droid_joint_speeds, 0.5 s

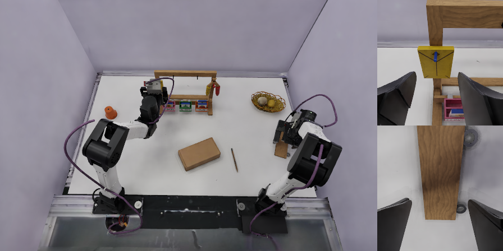R joints -29 97 57 -29 -3 -11, 293 -458 40, 33 -11 -94, -32 -95 0, 81. L joints -24 108 52 55 -23 0, 503 163 177, 100 0 -1, 0 -100 0, 64. Camera -149 10 974, 50 0 -87, 1 -100 1

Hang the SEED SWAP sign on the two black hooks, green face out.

[0.00, 0.04, -0.01, 0.05, 0.00, 0.00, 0.11, -0.03, -0.13, -0.15, 0.02, -0.03, 0.00, 0.28]
